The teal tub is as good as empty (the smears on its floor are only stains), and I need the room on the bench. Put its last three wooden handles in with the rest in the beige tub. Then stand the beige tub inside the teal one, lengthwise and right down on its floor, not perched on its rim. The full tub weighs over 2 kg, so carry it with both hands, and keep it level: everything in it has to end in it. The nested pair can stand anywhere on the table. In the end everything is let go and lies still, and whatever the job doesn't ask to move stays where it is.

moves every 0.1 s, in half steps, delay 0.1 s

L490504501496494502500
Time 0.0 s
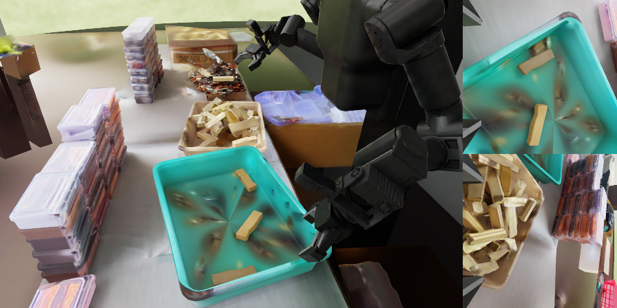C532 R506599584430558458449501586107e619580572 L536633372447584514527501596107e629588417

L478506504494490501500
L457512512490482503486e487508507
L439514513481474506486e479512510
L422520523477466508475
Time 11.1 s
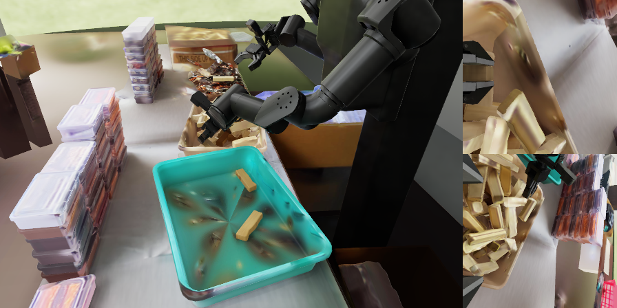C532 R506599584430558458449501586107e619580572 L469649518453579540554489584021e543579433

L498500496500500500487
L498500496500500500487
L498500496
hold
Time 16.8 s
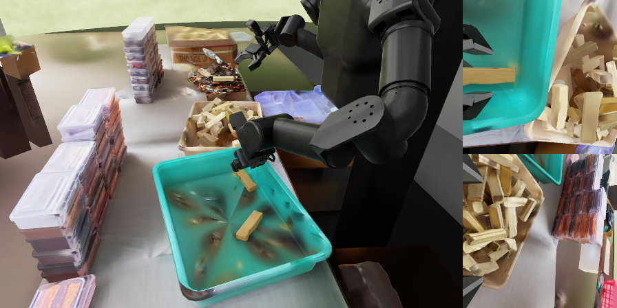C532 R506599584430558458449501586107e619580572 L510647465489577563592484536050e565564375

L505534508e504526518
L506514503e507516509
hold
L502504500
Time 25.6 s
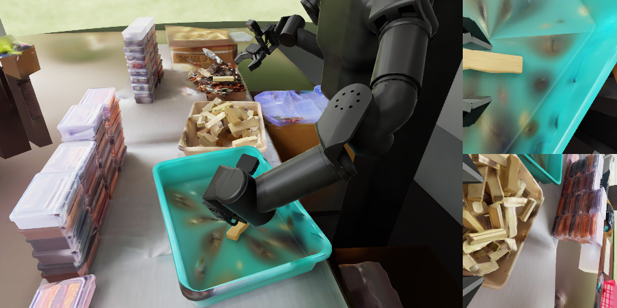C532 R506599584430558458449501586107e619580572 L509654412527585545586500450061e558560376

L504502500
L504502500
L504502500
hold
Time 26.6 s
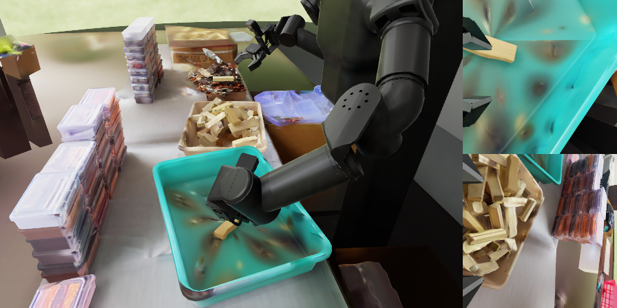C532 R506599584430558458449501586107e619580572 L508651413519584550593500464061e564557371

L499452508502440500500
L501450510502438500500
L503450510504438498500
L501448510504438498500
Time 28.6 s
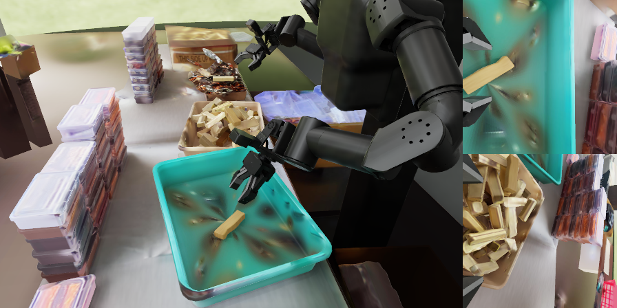C532 R506599584430558458449501586107e619580572 L502639419444579474461502592061e587569372

L495552516504448500500
L487568509504460500500e503572587
L488566495500476500500e507550563
L492560497502490498500
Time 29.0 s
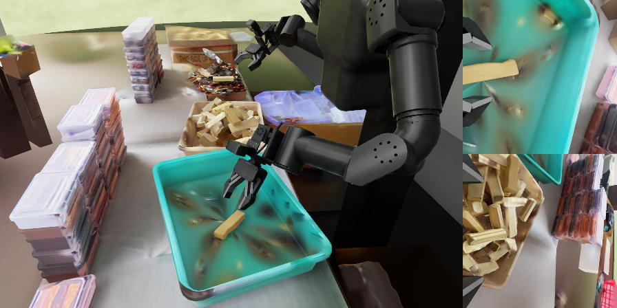C532 R506599584430558458449501586107e619580572 L499650420455578457431500573061e585584387

L494532495
L496510500
L496500504
L496500502
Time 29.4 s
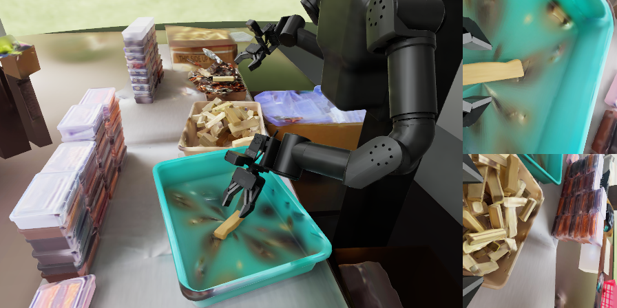C532 R506599584430558458449501586107e619580572 L499654419456579457431501572061e586586391

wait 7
L508500503500484500500
L513502507500468500500
L509514509502480500500
L504522504
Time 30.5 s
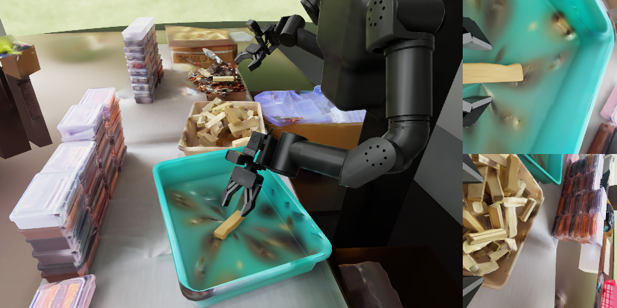C532 R506599584430558458449501586107e619580572 L499654420461578452422500563061e585589395

L501522492e513510515
L500520496e512510519
L504522496
L503522494
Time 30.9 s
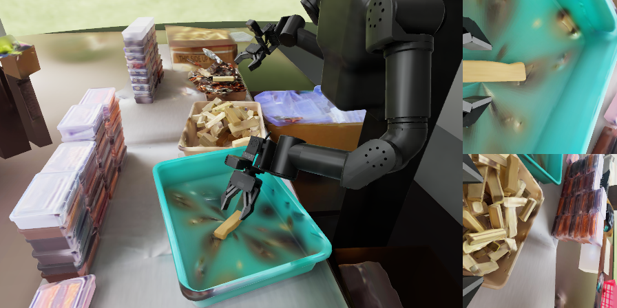C532 R506599584430558458449501586107e619580572 L499658419461579452422499562061e586591398

L501522494
L498522496
L498516496
L500508498500500500460e507506513
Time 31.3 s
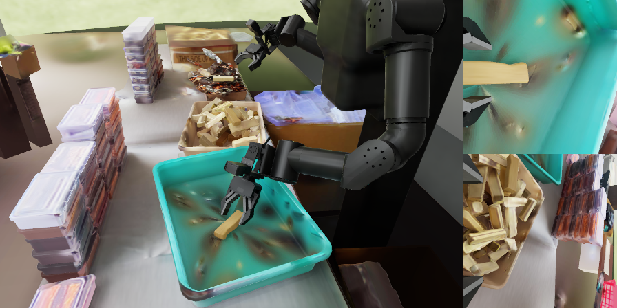C532 R506599584430558458449501586107e619580572 L499662418462579452422500562061e586591399

L500502500500500500460e509506511
L506504503500500498466
L504502500500500498484
L504502500500500498484
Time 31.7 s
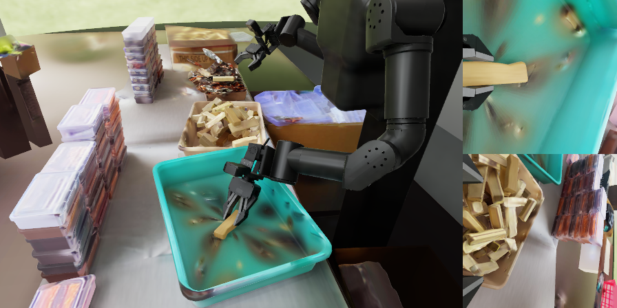C532 R506599584430558458449501586107e619580572 L498662418461578452422500562033e587592400

L504502500500500498484
L504502500
L504502500
L504502500
L504502500
hold
L505480506
L511460513
L512420525500504504490
L517394536500506504490
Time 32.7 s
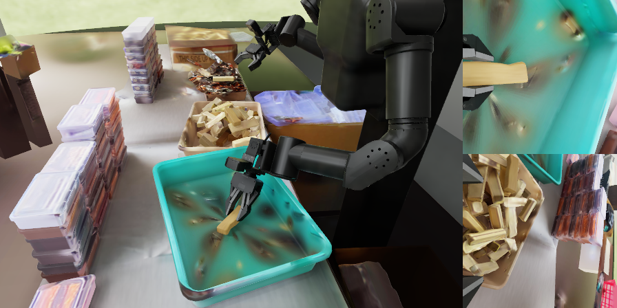C532 R506599584430558458449501586107e619580572 L501657420463579452421501562033e589592399

L512398569500528504490e543508514
L512418595502546502490
L512434611500560500490
L508440613498566500490e496500500
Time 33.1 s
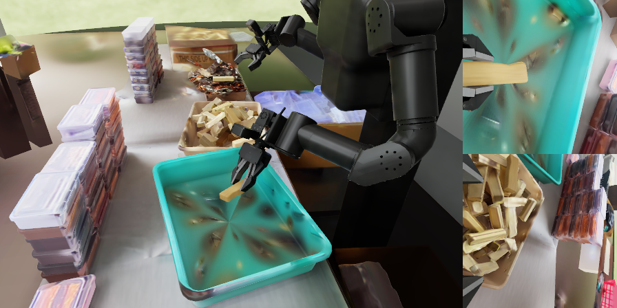C532 R506599584430558458449501586107e619580572 L505638438451579464443502582033e593592399

L504442617498568502490e487504509
L504444619500566502490
L504450621498566504490
L500452620497566506490e448506522
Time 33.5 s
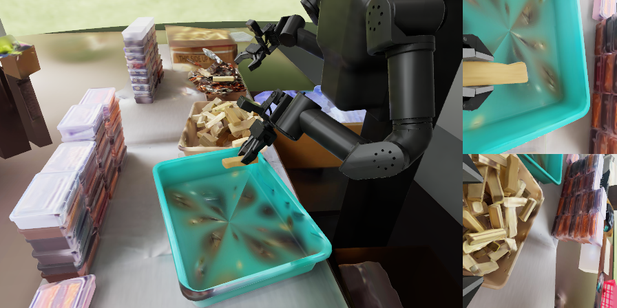C532 R506599584430558458449501586107e619580572 L508631459441580486483505599033e590592400

L502458621499568506490e445506533
L502460621500566504490
L502464621498566504490
L497468622497566506490
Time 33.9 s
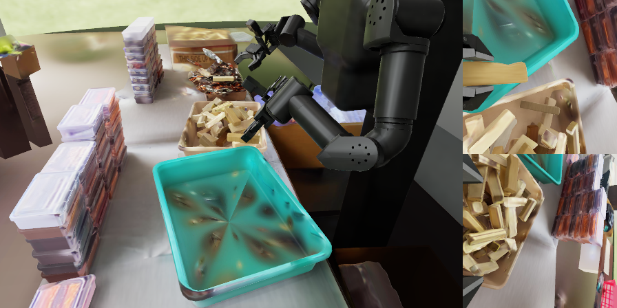C532 R506599584430558458449501586107e619580572 L511625484442580515532506595033e578592405

L500474620499566508490e408482546
L500476618499566508490e402470546
L502480615497566506490
L498482614497564508490
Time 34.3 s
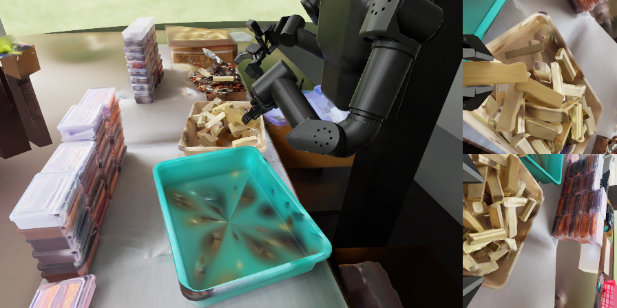C532 R506599584430558458449501586107e619580572 L514622509455579541573506568033e560588414

L494490596497552508490
L493496580497542508490e415436535
L487518559497524506490e443456527
L478536542497510508490
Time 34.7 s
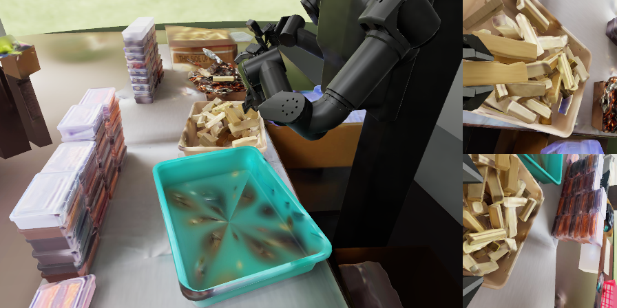C532 R506599584430558458449501586107e619580572 L515622527470579554592508540033e544579421

L488538523
L495526514
L493510507
L496500504
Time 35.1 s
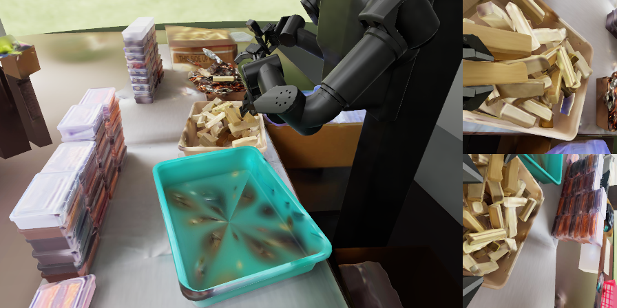C532 R506599584430558458449501586107e619580572 L514629532470579554592510537033e541577424

L494496503
L494496503
L494496501
L494494501
L496496502
hold
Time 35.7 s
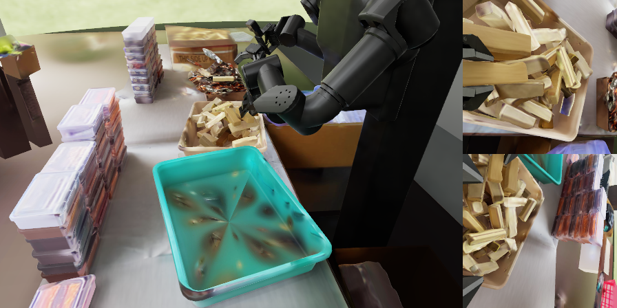C532 R506599584430558458449501586107e619580572 L513628532469578554592511537033e541577425

hold
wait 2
L500500500500500500514
L500500500500500500510
L500500500500500500508
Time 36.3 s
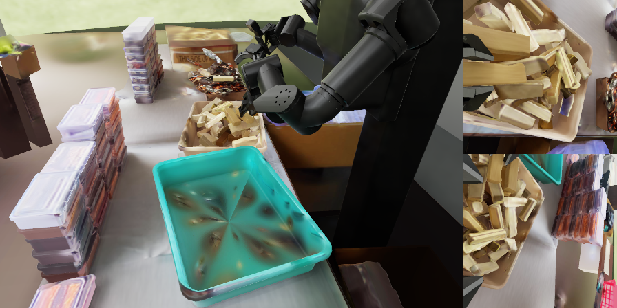C532 R506599584430558458449501586107e619580572 L513628532469578554592511537038e541576425

hold
hold
hold
L505482492
L509464485
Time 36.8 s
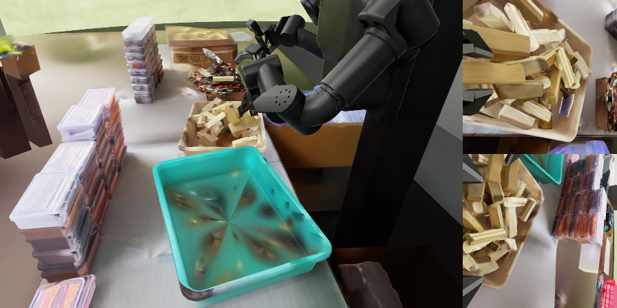C532 R506599584430558458449501586107e619580572 L513627532470578554592511537042e541577424

R500500500500500500485 L501446464502488498500
R500500500500500500485e511482517 L491440445504478496500
R500500500500500500472e514478521 L468466431511460493500
R504504502502500498481 L446496423513444491500e552532452
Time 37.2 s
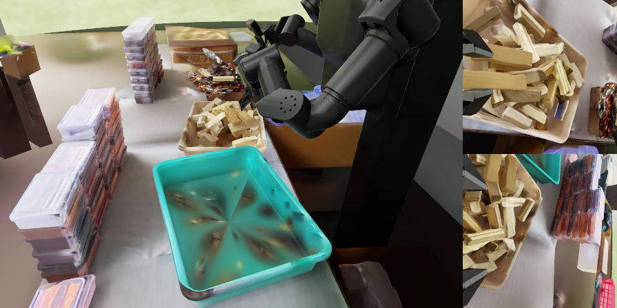C532 R506599584430558458449501586088e620579573 L510616523462577552586508551042e545579420

R500500502500500500473 L443520419511438485500e556534459
R500498500498500500482 L443522421511438485500
R498498500500500500473e512480519 L440538431510438483500
R498500500500500500482e514478521 L441554441508438481500
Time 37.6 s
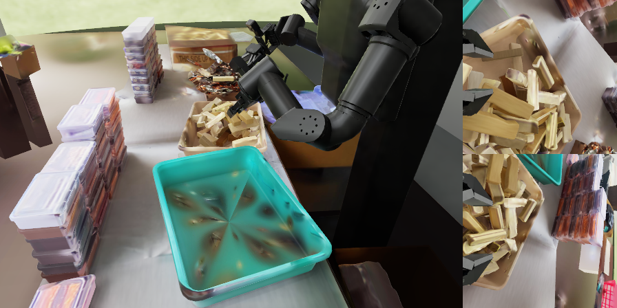C532 R506599584430557458450501586057e621578574 L497619508448577538555496583042e555585416

R504502500500500500473 L442566457506440476500
R500500500500500500482 L444572469506442476500
R500500500500500500488 L452568474504448478500
Re510480519 L458564476504454480500
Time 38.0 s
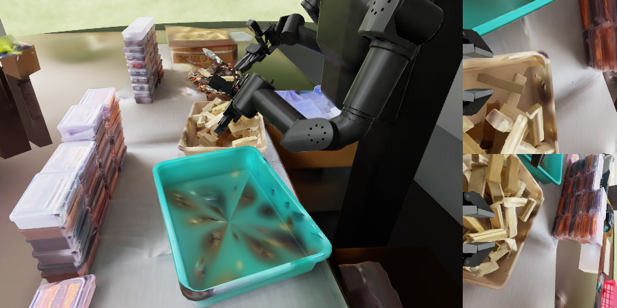C532 R506599584430558458449501586031e622575576 L485631500448583519516488598042e559589421

Re512478519 L475556486503472488488e491498515
L493552493501488494488e488494497
L499532494496498498491
L499514494
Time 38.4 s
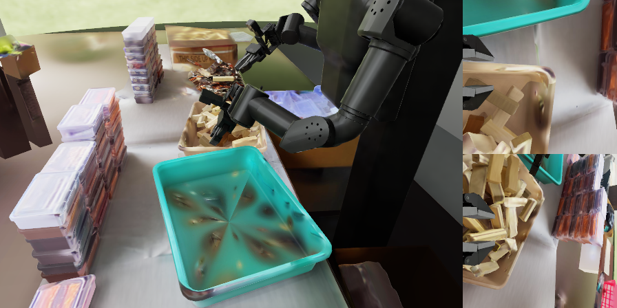C532 R506599584430558458449501586031e623574578 L481640499450586514503485599031e559590424

L500502496
hold
hold
hold
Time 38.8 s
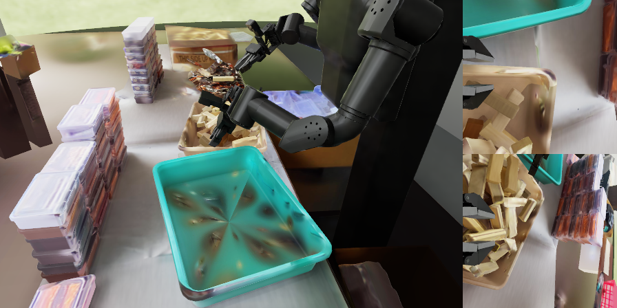C532 R506599584430558458449501586031e623573579 L481640498450586513502486599030e559589424

hold
R498504502500502498500e500498502
R495516510496508496500e501492510
R494534518493514491500e500486520
R500556528491520485500e502478528
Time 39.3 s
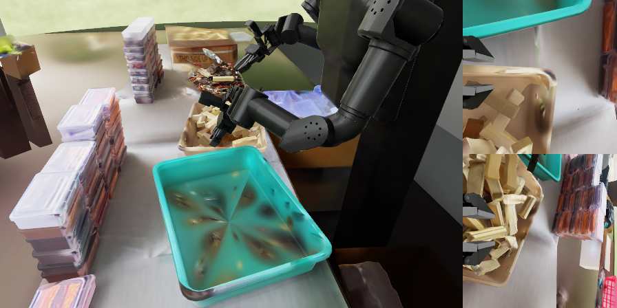C532 R505601586429558460453503588031e623572580 L481640498450586513502486599030e559589424

R503574534492526479500e499472534
R514588541494530473500e497468538
R528598543497530468500e495466540
R542602544499528464500e492466541
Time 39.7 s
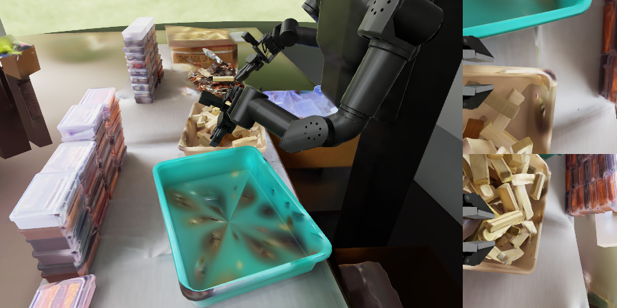C532 R507618595432569474477514596031e623566588 L481640498450586513502486599030e559590424

R553598543501526464500e491466539
R559588539503524464500e491468533
R560574531505520468500e492474527
R548556524504514474500e492480521
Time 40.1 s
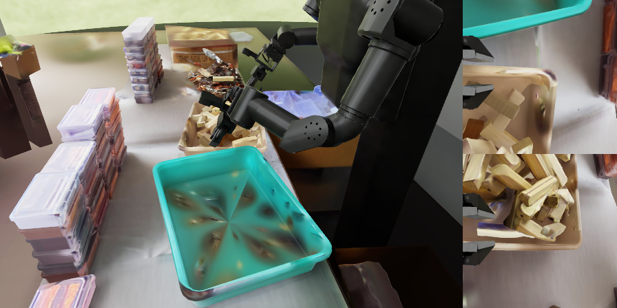C532 R517635604447584487499515599031e621560594 L481640498450586513502486599030e559590424

R533534513501506484500e495488514
R514514503501502494500e497494506
R506506499
R502502498
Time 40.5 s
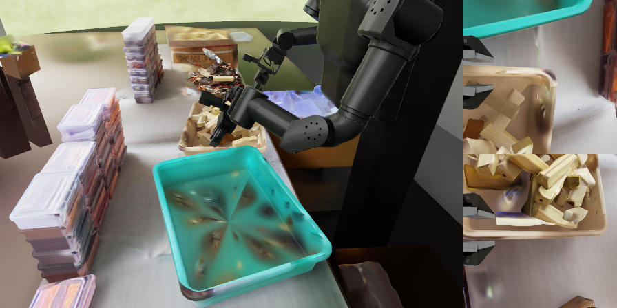C532 R521640606452587489503514599031e620558597 L481640498450586513502486599030e559590424

hold
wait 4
R498508498 L496508502
R494516497 L492514503
R490518497 L490518505
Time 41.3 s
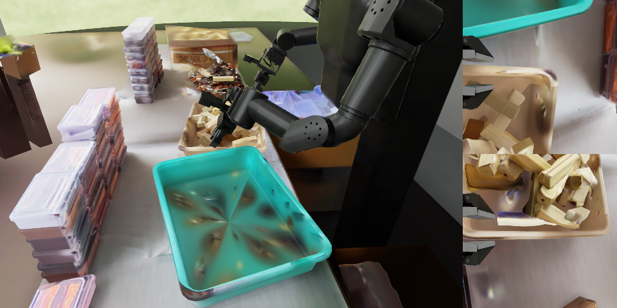C532 R521641605453588489503514599031e620558597 L481642498451586513502486599030e558589424

R488516499 L487514507e480488498
R490516499 L489514507e476486494
R490514499 L488512501
R490514499 L486512499
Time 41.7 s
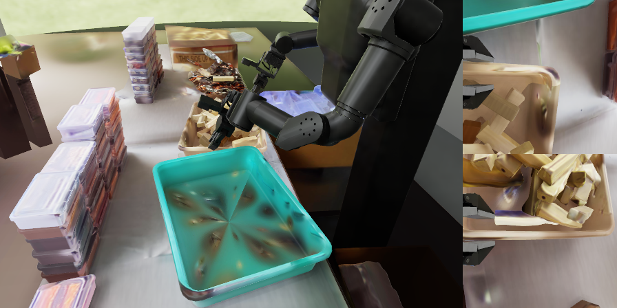C532 R520645605453588489503514599031e618560597 L480645499451586513502486599030e556588424

R488514499 L486514501
R486516499 L486514505
R486516499 L487514507e480488502
R486516499 L485514507e478486500
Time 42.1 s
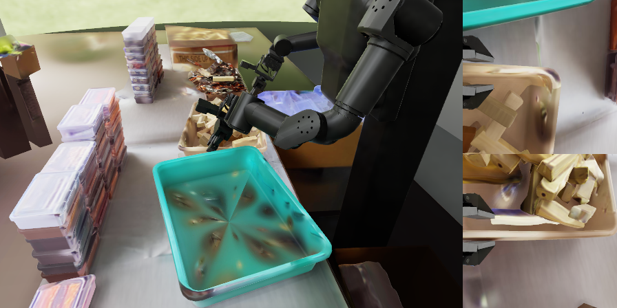C532 R518648605453587489503514599031e616562597 L478649500451586514502486599030e554587425

R486516499 L482514500
R486516499 L484516499
R486516497 L488514505
R490510497 L490508505
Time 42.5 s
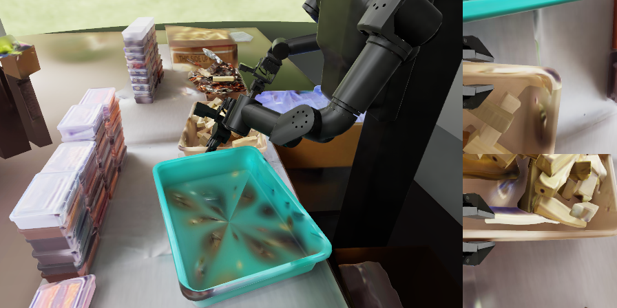C532 R517651604453588489503514599031e614563597 L476652500451586513502486599030e552586426

R494504499502498500470 L494500503500500500470
R496500502502498500470 L494496503500500502470e488492497
R496498502500500500481 L496498504500500502481e490492495
R496498498 L494498497
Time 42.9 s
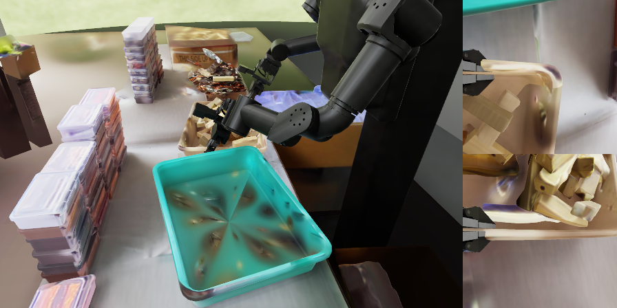C532 R516652605453588489503513599004e613564597 L476653501451586513503486599004e551585426

R496498498 L494498497
R496498498 L494498497
R496498498 L494498497
R496498498 L494498497
R496498498 L494498497
L496500498
L496500498
L496498498
L496498498
L496500498
L496500498
R496484498 L496484498
R496470498 L496470498
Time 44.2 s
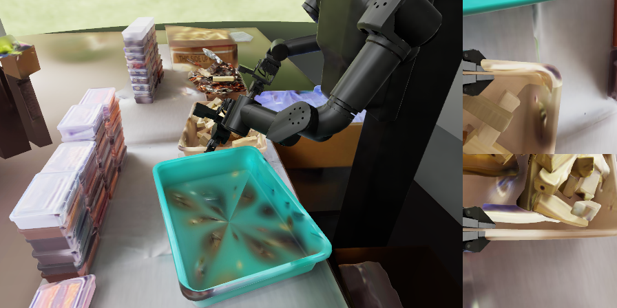C532 R516652604454588489503514599004e613564597 L476653501451586513503487599004e550584426

R494440499 L494440499
R490418503 L488414503
R485404507501500506497 L483396507504500504496
R488400505501500506497 L485394507
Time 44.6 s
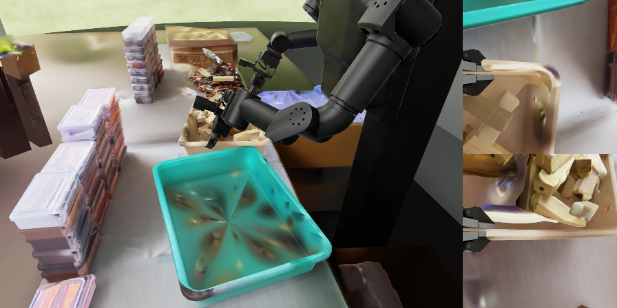C532 R517640604455589488503514599004e615561598 L477641500453587512502488599004e549583423

R487404491501498506497 L489396491503500506497
R484410479501496506497 L492400475503498506497e484480458
R481438442502494504497 L500430436504494504497e502484430
R475462416502492504497 L504452404501492506497
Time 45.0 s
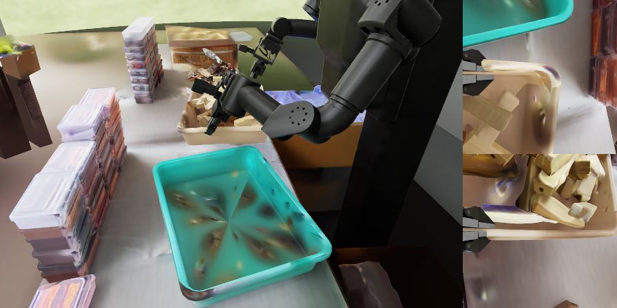C532 R517626599455589488502514599004e616560598 L477628495452587512501487599004e548581417

R475482395500490504497e482522494 L510472382502490504497
R475488393500490504497e480514502 L514482381502490504497
R477492392502488504497 L516486381502490504497
R477492392502488504497 L518486381502490502497
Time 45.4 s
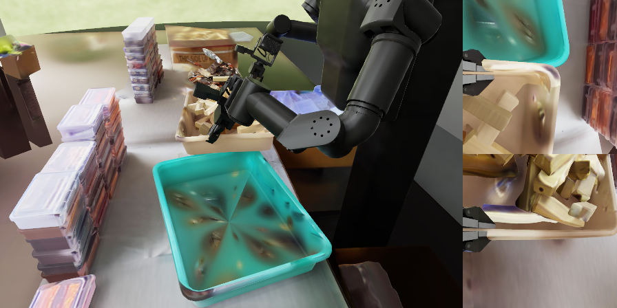C532 R514624579456588485496514599004e612565597 L481625472451587509495487599004e556579399

R475492389500488504497 L517484379502490502497
R476492387500490504497e453516512 L515484379502490504497
R476492387500490504497e444512515 L517484379502490504497e571468428
R480494388500488502497 L519484379502490504497e572464434
